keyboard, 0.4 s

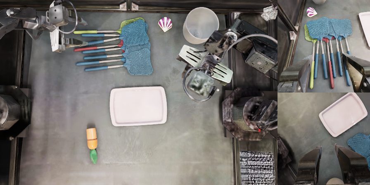R 178 636 95, -20 91 -36, -86 1 50, 26. L -158 715 273, 79 61 5, 6 -1 -100, 64. Camera 854, 4 99 10, 100 -4 0

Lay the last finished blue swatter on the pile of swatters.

L> a4 r10
